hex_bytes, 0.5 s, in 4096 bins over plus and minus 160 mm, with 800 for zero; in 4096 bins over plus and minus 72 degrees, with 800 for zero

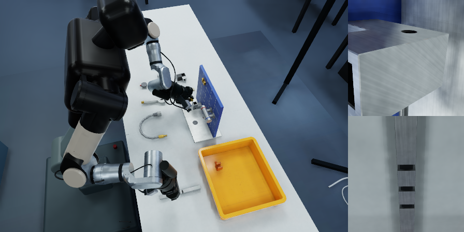R 2 1013 353, 30 95 8, -25 0 97, 36. L 94 1061 896, 69 70 18, -68 71 -18, 11. Camera 1114, 0 81 59, 100 0 0

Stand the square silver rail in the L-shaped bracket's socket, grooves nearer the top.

80080080080080080057F83280E8037FC7FD7FAFFF
